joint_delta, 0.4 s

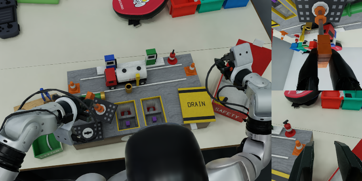R joints -21 -46 -25 -15 32 70 26, 363 -274 190, 89 18 -42, 20 -98 0, 28. L joints -149 105 -130 -27 56 -55 -5, 256 140 228, 52 -45 -73, 50 85 -17, 13. Camera -55 55 849, 46 -7 -88, -14 -99 0

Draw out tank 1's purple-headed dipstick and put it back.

R500500500500500500500501 L501441473537288534245487
